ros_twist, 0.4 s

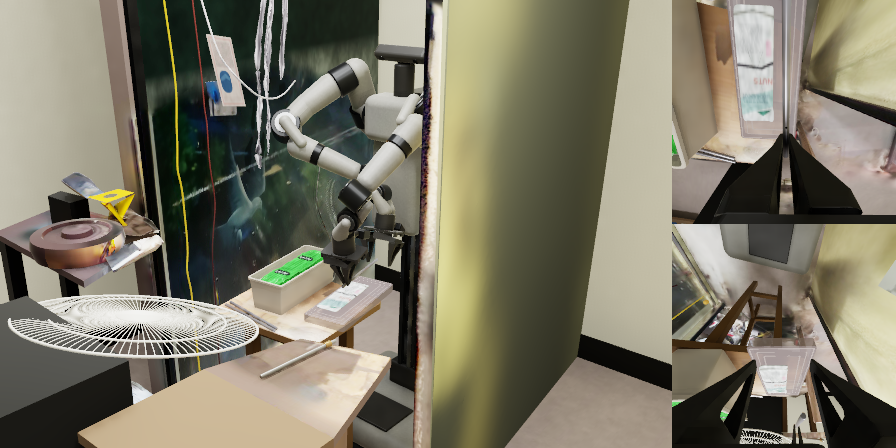R 187 79 73, 28 6 -96, -19 98 1, 65. L 423 159 116, -16 -4 -99, -22 97 0, 7. Camera 1645 1198 853, -71 -62 -34, -66 75 0

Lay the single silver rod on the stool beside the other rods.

right_twist: {linear: {x: 0.000, y: 0.000, z: 0.000}, angular: {x: 0.00, y: 0.00, z: 0.00}}
right_gripper: {position: 0.066}
left_twist: {linear: {x: 0.047, y: -0.021, z: 0.009}, angular: {x: -0.02, y: 0.03, z: 0.67}}
left_gripper: {position: 0.000}
